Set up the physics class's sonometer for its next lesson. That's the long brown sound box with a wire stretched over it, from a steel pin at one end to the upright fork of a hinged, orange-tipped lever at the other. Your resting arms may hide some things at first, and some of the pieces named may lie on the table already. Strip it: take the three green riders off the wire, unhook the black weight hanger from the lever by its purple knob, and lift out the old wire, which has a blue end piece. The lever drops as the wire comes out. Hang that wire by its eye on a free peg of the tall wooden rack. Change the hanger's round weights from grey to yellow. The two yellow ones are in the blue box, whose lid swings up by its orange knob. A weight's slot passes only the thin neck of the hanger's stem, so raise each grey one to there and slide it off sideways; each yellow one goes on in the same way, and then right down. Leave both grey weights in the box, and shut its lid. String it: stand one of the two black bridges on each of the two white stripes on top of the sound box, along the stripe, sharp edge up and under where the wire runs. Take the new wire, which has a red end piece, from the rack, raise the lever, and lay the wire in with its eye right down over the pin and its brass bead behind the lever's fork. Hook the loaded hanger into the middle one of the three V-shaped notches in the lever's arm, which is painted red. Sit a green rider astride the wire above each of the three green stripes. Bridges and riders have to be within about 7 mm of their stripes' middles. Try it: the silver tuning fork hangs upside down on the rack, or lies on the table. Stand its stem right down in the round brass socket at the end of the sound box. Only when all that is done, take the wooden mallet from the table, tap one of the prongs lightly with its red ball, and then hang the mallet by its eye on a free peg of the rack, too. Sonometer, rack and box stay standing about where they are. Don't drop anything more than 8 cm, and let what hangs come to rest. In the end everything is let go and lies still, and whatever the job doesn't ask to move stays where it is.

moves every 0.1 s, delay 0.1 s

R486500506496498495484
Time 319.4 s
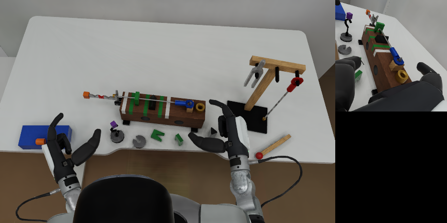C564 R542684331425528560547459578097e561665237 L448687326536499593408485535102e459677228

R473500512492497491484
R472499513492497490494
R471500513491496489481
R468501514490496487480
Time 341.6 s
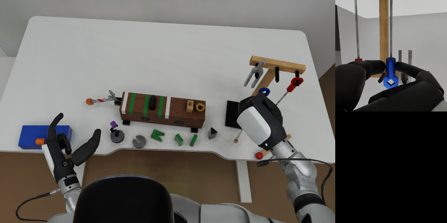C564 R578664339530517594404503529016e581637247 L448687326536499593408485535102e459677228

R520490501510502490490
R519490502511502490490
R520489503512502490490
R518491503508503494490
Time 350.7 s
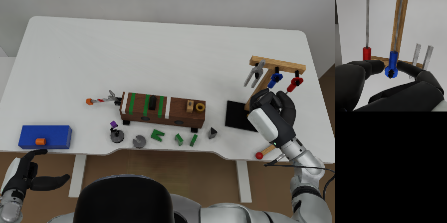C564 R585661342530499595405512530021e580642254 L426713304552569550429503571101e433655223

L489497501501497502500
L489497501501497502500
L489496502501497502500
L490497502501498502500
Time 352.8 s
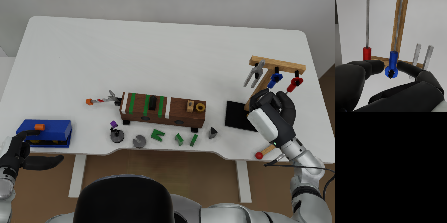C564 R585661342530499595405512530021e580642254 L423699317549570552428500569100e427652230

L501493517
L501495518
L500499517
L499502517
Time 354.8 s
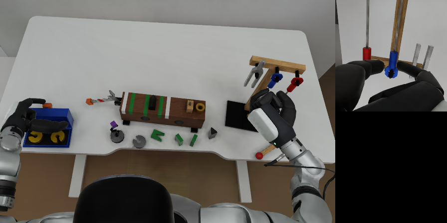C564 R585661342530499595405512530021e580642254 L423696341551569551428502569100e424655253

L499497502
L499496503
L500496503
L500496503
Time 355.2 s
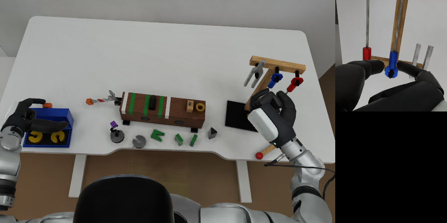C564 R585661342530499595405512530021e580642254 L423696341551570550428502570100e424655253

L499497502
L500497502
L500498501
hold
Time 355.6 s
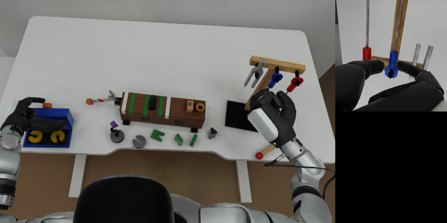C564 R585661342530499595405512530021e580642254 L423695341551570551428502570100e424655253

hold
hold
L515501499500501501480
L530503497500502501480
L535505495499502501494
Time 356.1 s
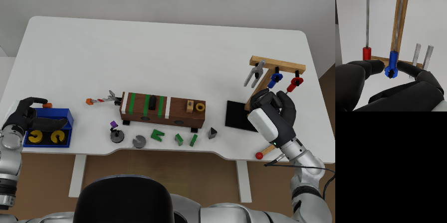C564 R585661342530499595405511530021e580642254 L427695341551570551429500570079e424656253

L537508492498502501482
L539511491498503501481
L536510491498503501493
L534514489497505502500
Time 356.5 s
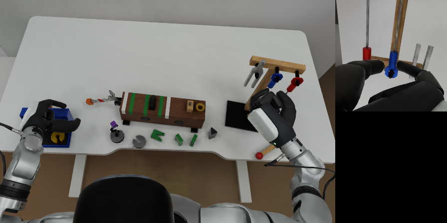C564 R585661342530499595405511530021e580642254 L440697340552571548432501573059e426659253

L534517486496508504500
L534516487497509505500
L534517486498510506500
L535519484497510505500
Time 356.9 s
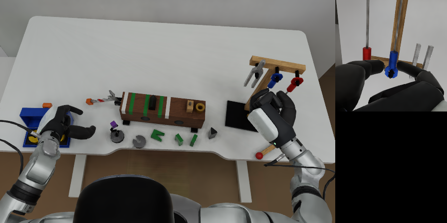C564 R585661342530499595405511530021e580642254 L451702336553575540439501579059e427661254

L532519485497510505500
L523514489498507504500
L519512490498506503500
L518510492498506503500
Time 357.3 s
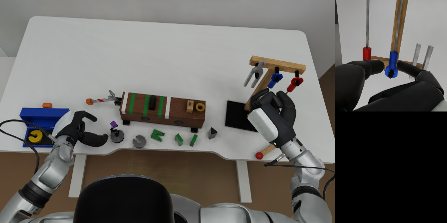C564 R585661342530499595405511530021e580642254 L460706332553578533446501584059e429663255

L518511492498506503500
L515510492499505502500
L513508493499504502500
L511506494499503502500
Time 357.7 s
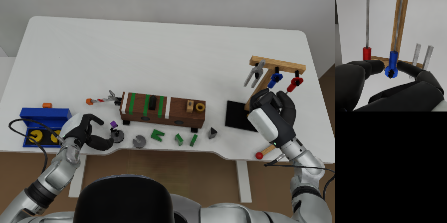C564 R585661342530499595405511530021e580642254 L464709330553580529450501587059e430664256

L512507494499503501500
L510507494499503501500
L510505495500503501500
L510505495
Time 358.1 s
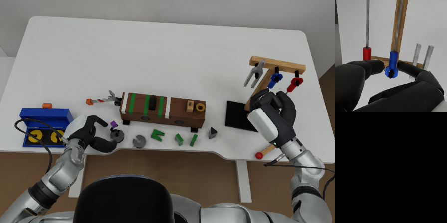C564 R585661342530499595405511530021e580642254 L467710329552581527453501588059e430664257

L507503497
L505503498
L504502498
L503502499
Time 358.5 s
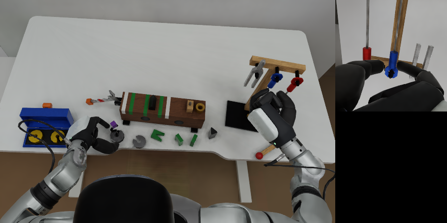C564 R585661342530499595405511530021e580642254 L468711328553581526454501589059e431665257

L503501499
L503501498
L502501499
hold
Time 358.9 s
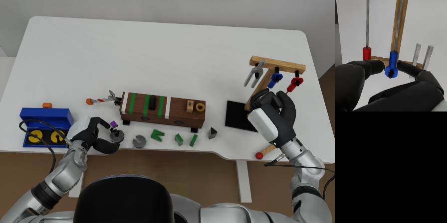C564 R585661342530499595405511530021e580642254 L469711328552581526454501589059e431665257

hold
hold
hold
L503505502
L506509503
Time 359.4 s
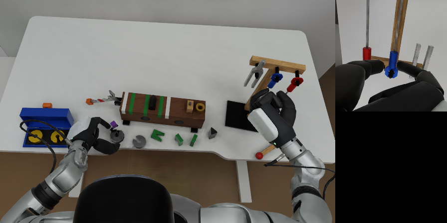C564 R585661342530499595405511530021e580642254 L469712328553581526454501589059e431666257

L506511504
L505509503
L503507503
L503507503
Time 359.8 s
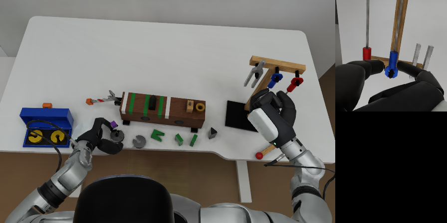C564 R585661342530499595405511530021e580642254 L471715329553581526454501589059e433667258

L504506503
L502506502500499501495
L501505501500499501495
L501503501500500500494
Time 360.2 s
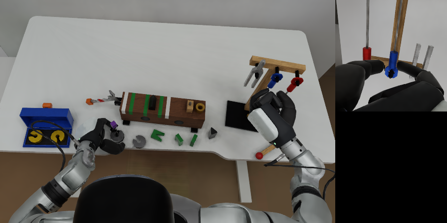C564 R585661342530499595405511530021e580642254 L473717330552581526454501589056e434668259

L499502501
hold
hold
hold
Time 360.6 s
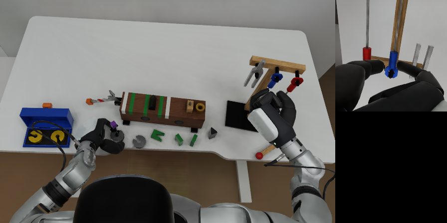C564 R585661342530499595405511530021e580642254 L472717330552581526454501589052e435669259

hold
L501500500499500500486
L501500500500500500486
L500501499500500500495
L501500499500500500495
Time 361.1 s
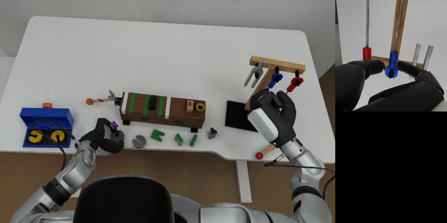C564 R585661342530499595405511530021e580642254 L473717330552581526454501589044e435668259

L500501499500500500495
L500501499500500500505
hold
hold
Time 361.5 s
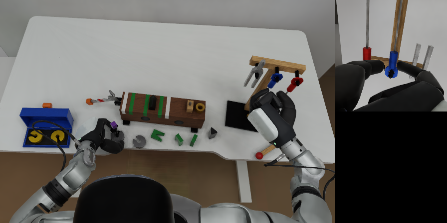C564 R585661342530499595405511530021e580642254 L473717330552581526454501589044e435668259

hold
L500487500
L500473500
L500473500
L501481501
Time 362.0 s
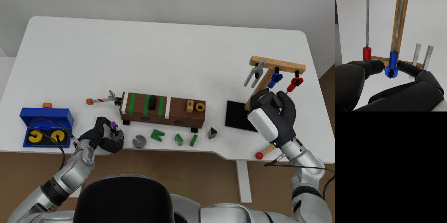C564 R585661342530499595405511530021e580642254 L472711330552582526454500589044e434667260

L501489500
L501490500
L500492500
L500494500
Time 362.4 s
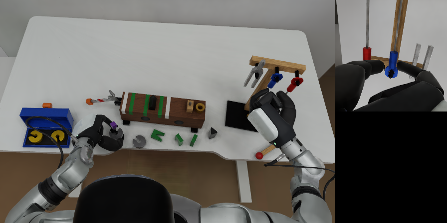C564 R585661342530499595405511530021e580642254 L473709329552582526454501589044e433667260

L499496499
L499497497
L499498497
L500497498
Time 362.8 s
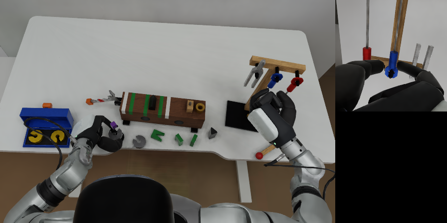C564 R585661342530499595405511530021e580642254 L472709328552581526454501589044e433666259

L499497498
L499497498
L498497494
L497498491
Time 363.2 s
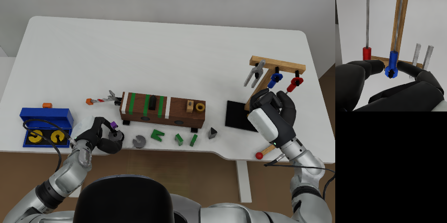C564 R585661342530499595405511530021e580642254 L472709327552581525454501589044e432666258

L498497491
L499496496
L500495497
L499496496
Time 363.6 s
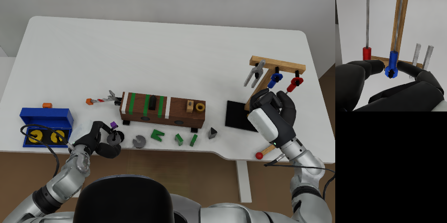C564 R585661342530499595405511530021e580642254 L471709323552582526454501589044e431666255

L498497494
L498497494
L500496496
L501496499
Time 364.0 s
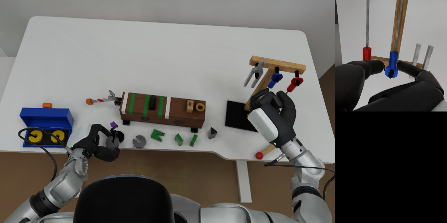C564 R585661342530499595405511530021e580642254 L470709321552582525454501589044e431665253

L501497501
hold
hold
hold
hold
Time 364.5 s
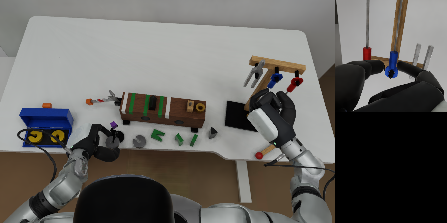C564 R585661342530499595405511530021e580642254 L471708321552581526454501589044e430665252

hold
hold
L486502504500497500500
L471505508500494500500
L469506508500493500500
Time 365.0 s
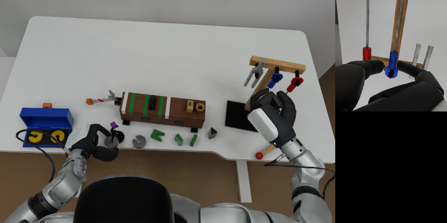C564 R585661342530499595405511530022e580642254 L466709322551581528451501587044e430664251

L468505510500492499500
L466505512501492499500
L467506511500493500500
L470506510500493500500
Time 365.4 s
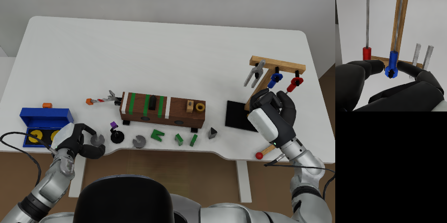C564 R585661342530499595405511530022e580642254 L455711325548581533443500582044e428663248

L472505509500493500500
L474505508500494500500
L478504507500495499500
L484503505500496499500
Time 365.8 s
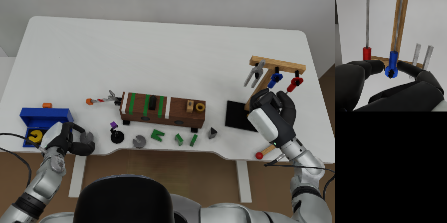C564 R585661342530499595405511530022e580642254 L447713327546581536438500578044e428662247

L489505503
L494507501
L496506501
L497507500
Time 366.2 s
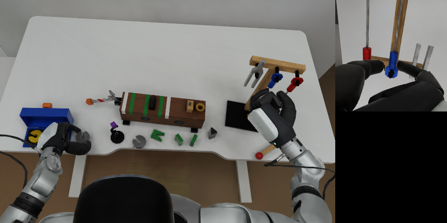C564 R585661342530499595405511530022e580642254 L444715328546580537436501577044e428662247

L498508500
L499509501
L498506501
L497501501500500502514
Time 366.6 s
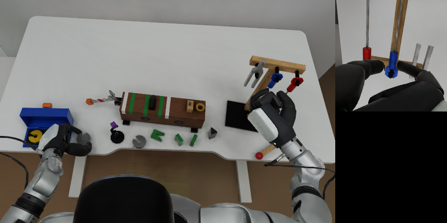C564 R585661342530499595405511530022e580642254 L445718327547580537436502577044e429663247

L497496501500500501509
L498496501500500501511
L498497502501500501511
L498499501500500500507
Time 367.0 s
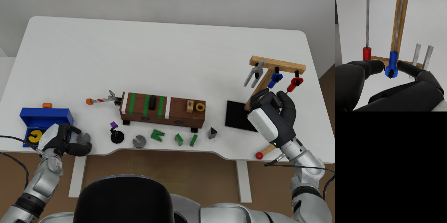C564 R585661342530499595405511530022e580642254 L444717327546581537437501577049e429663247

L497499501500499500505
L497499501500499500505
L497500500
hold
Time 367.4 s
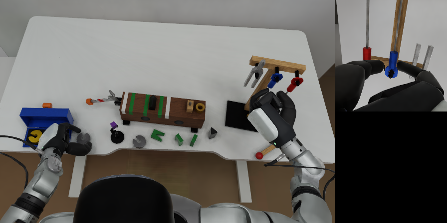C564 R585661342530499595405511530022e580642254 L444717328546581538436500577049e429663247

hold
hold
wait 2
L497495497
L494489495
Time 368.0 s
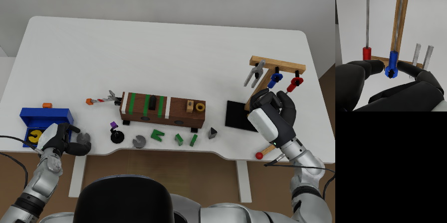C564 R585661342530499595405511530022e580642254 L443717327546581537436501577049e428662247

L491483494
L489480495
L478485498499497502500
L471487503498493504500
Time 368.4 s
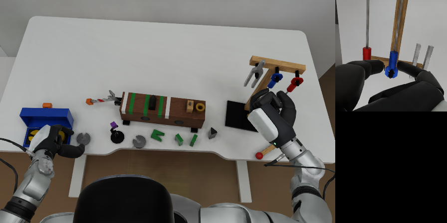C564 R585661342530499595405511530022e580642254 L439713325545582537435501576049e426659245

L470492503497492504500
L471496502496492504500
L476498502497494503500
L479499502497494503500
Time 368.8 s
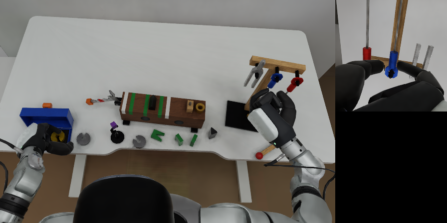C564 R585661342530499595405511530022e580642254 L429710325538585537429501571049e425656246

L483499501498495503500
L485499501499496503500
L488499501499497502500
L488499502499498502500
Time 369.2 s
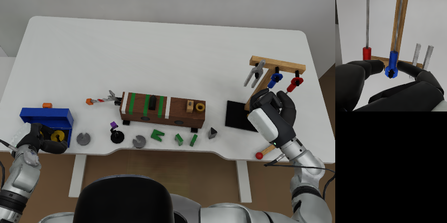C564 R585661342530499595405511530022e580642254 L425710325535587536426502567049e424656247

L488498502499498502500
L489499501499498502500
L492499501
L494499501
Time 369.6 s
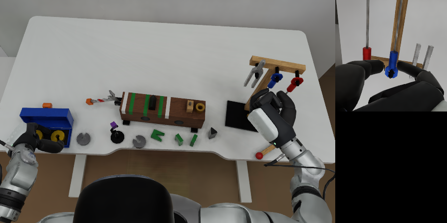C564 R585661342530499595405511530022e580642254 L422710325533587536425502566049e424655248

L496499501
L497498501
L497498502
L497498501
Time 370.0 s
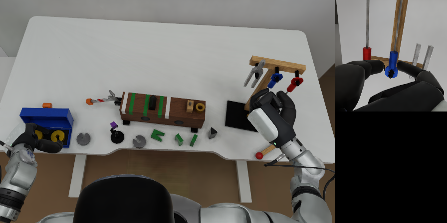C564 R585661342530499595405511530022e580642254 L421710325533587536424501565049e424655248

L498499501
hold
hold
hold
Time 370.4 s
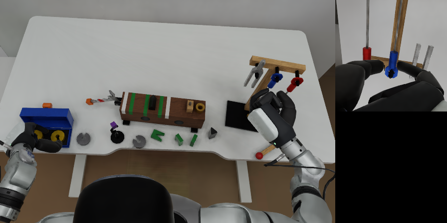C564 R585661342530499595405511530022e580642254 L421710326532588536424501565050e424655248

hold
L502505503
L504509505
L505512505
L503511503
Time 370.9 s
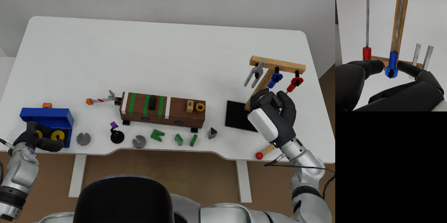C564 R585661342530499595405511530022e580642254 L422712327532587536424501565050e425657249

L503510502
L504509503
L504508503
L503507503500500500496
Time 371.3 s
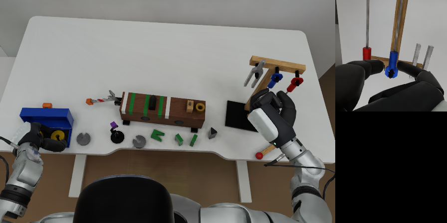C564 R585661342530499595405511530022e580642254 L423715328532588536424501565050e426658251

L502507501
L501504501
L501502501
L501502500
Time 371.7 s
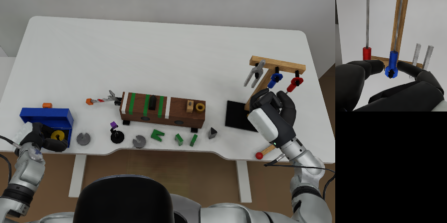C564 R585661342530499595405511530022e580642254 L423716328532588536424501565050e426659251

L502502499
L502501499
L502501499500500500485
L501501499499500500485
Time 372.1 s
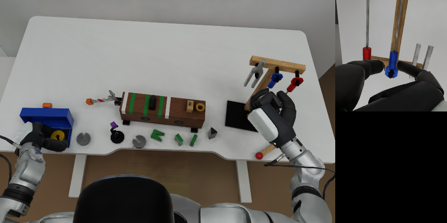C564 R585661342530499595405511530022e580642254 L423716328532588536424501565044e426659251

L501501500500500500494
hold
hold
hold
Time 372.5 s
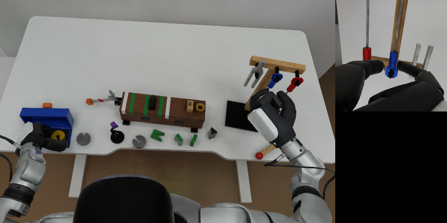C564 R585661342530499595405511530022e580642254 L423716329532588536424501565043e426659251

L500501499499500500506
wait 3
L499491500
L497481500
L494479501503493504500
L494481505506486507500
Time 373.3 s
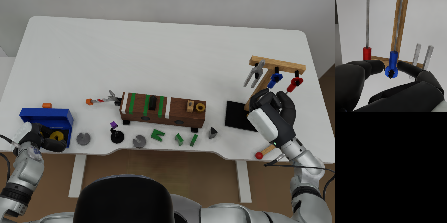C564 R585661342530499595405511530022e580642254 L423713328530589535423501564043e426660252

L492487504507482510500
L484490500505480512500
L482489501506480513500
L481487503507480514500
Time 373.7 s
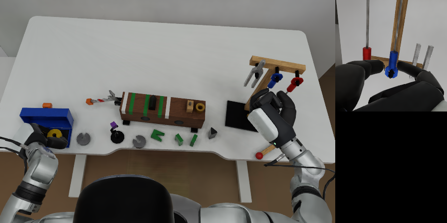C564 R585661342530499595405511530022e580642254 L421711328512589544412489545043e432666255

L482488502506480514500
L481489501506480514500
L477487500505479516500
L481489499505480515500
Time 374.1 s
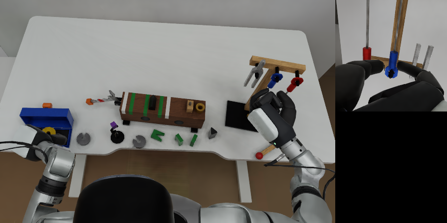C564 R585661342530499595405511530022e580642254 L417710329489587549406475522043e442673261

L484491499505480514500
L483489500505480516500
L491490501504481508500
L498492503504482500500
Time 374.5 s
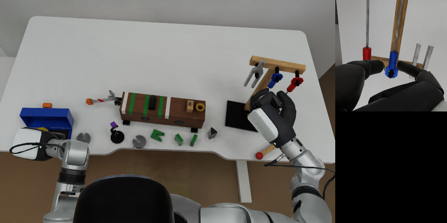C564 R585661342530499595405511530022e580642254 L413709328467582546407464498043e454676267

L503494502505482495500
L508499501504482493500
L508498501504482493500
L509496504505482493500
